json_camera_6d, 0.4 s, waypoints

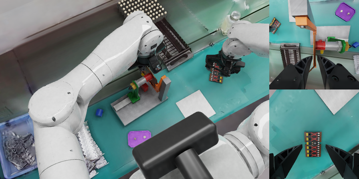R 354 -87 1134, 0 36 93, -97 -22 8, 69. L 43 -85 988, 8 29 95, -83 55 -9, 24. Camera 1071, 0 -36 -93
{"right": {"position": [0.354, -0.087, 1.134], "rotation": [-0.228, 0.910, -0.347, -0.974, -0.215, 0.077], "gripper": 0.069}, "left": {"position": [0.043, -0.085, 0.988], "rotation": [0.555, 0.782, -0.284, -0.828, 0.553, -0.094], "gripper": 0.024}}

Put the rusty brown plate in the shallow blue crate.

{"right": {"position": [0.354, -0.088, 1.134], "rotation": [-0.228, 0.910, -0.347, -0.974, -0.215, 0.077], "gripper": 0.068}, "left": {"position": [0.044, -0.082, 0.997], "rotation": [0.554, 0.782, -0.284, -0.828, 0.552, -0.095], "gripper": 0.021}}
